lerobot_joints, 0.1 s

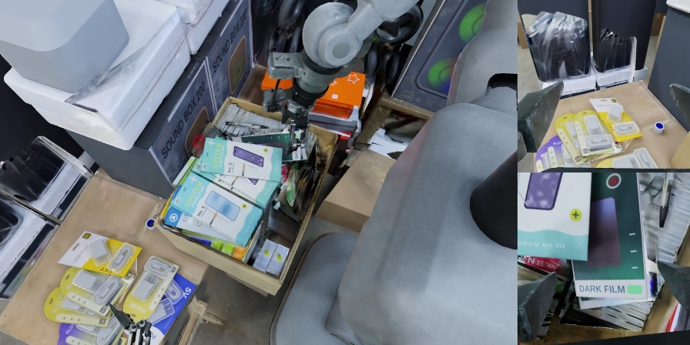R joints -81 -51 41 136 140 -33 15, 309 -189 284, 14 12 -98, 54 -84 -3, 87. L joints 96 -61 -70 -135 -40 32 24, 420 334 368, 93 -25 -26, -26 -97 0, 88. Camera 173 213 955, 20 -39 -90, -89 -46 0
{"right_j1.pos": -81.2, "right_j2.pos": -51.0, "right_j3.pos": 41.4, "right_j4.pos": 135.6, "right_j5.pos": 139.6, "right_j6.pos": -32.6, "right_j7.pos": 15.0, "right_grip.pos": 99, "left_j1.pos": 96.1, "left_j2.pos": -61.3, "left_j3.pos": -70.2, "left_j4.pos": -134.6, "left_j5.pos": -39.6, "left_j6.pos": 32.3, "left_j7.pos": 23.6, "left_grip.pos": 100}

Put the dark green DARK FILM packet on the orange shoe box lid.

{"right_j1.pos": -80.9, "right_j2.pos": -53.0, "right_j3.pos": 40.9, "right_j4.pos": 135.8, "right_j5.pos": 139.8, "right_j6.pos": -31.9, "right_j7.pos": 14.3, "right_grip.pos": 99, "left_j1.pos": 96.1, "left_j2.pos": -61.3, "left_j3.pos": -70.2, "left_j4.pos": -134.6, "left_j5.pos": -39.6, "left_j6.pos": 32.3, "left_j7.pos": 23.6, "left_grip.pos": 100}
